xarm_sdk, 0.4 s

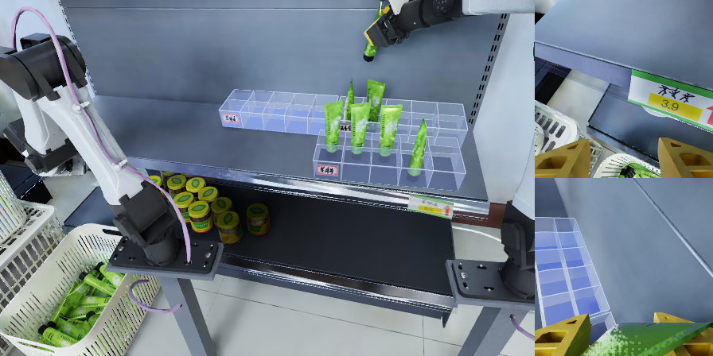R 471 -77 720, 59 70 -40, 80 -49 34, 35. L 264 669 467, 74 38 -55, 34 -92 -19, 39. Camera -416 1 1016, 75 17 -64, 16 -98 -8
right.set_servo_cartesian([470.6, -76.6, 719.6, 139.3, -58.3, 95.0])
right.set_gripper_position(324)
left.set_servo_cartesian([263.5, 669.3, 467.1, -161.5, -54.3, 4.9])
left.set_gripper_position(354)

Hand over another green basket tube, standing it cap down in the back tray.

right.set_servo_cartesian([472.3, -104.0, 692.5, 151.8, -57.1, 77.3])
right.set_gripper_position(0)
left.set_servo_cartesian([222.2, 687.9, 411.4, -172.7, -47.1, 23.0])
left.set_gripper_position(346)
